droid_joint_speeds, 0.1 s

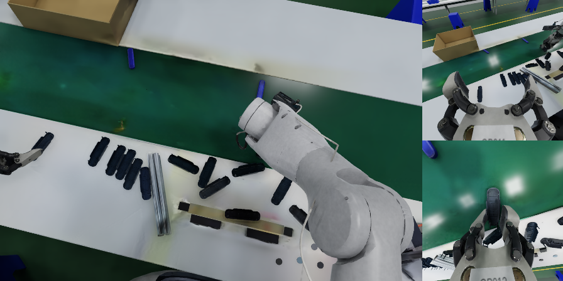R joints 15 -97 -67 -63 109 42 16, 540 -83 18, 24 -10 -97, -42 -91 0, 27. L joints 108 -73 -145 -119 18 -50 -66, 357 440 249, 89 -37 -26, -39 -92 -1, 126. Camera 135 -21 975, 37 9 -92, 23 -97 0

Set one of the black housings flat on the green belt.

[-0.01, -0.01, 0.00, 0.02, 0.00, 0.00, 0.01, 0.69, 0.00, 0.00, 0.00, 0.00, 0.00, 0.00, 0.00, 0.00]
